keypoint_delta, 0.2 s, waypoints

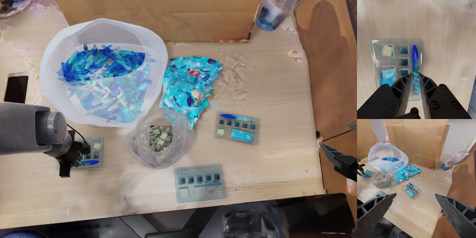R 345 518 193, -39 59 71, 87 -2 49, 82. L -330 815 213, 0 100 -5, 8 -5 -100, 14. Camera 848, 0 91 41, 100 0 0

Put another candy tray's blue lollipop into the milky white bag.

L501481505500500507500499498
